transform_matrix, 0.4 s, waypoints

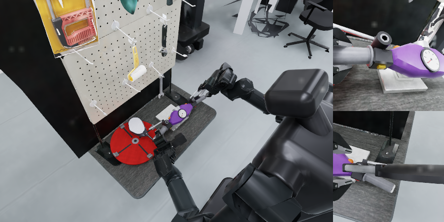R 477 -229 231, 50 0 -87, -83 -31 -47, 44. L 522 84 94, 73 -53 -43, -57 -13 -81, 29. Camera 82 490 1069, 42 -45 -79, -72 -69 0
right matrix: 0.269 -0.825 0.496 0.477 -0.951 -0.308 0.004 -0.229 0.149 -0.473 -0.868 0.231; gripper: 0.044
left matrix: -0.376 -0.566 0.734 0.522 -0.840 -0.126 -0.528 0.084 0.391 -0.815 -0.428 0.094; gripper: 0.029

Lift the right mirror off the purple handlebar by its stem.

right matrix: 0.272 -0.824 0.497 0.489 -0.950 -0.311 0.005 -0.221 0.151 -0.473 -0.868 0.207; gripper: 0.038
left matrix: -0.366 -0.563 0.741 0.522 -0.846 -0.130 -0.517 0.083 0.388 -0.816 -0.428 0.094; gripper: 0.000
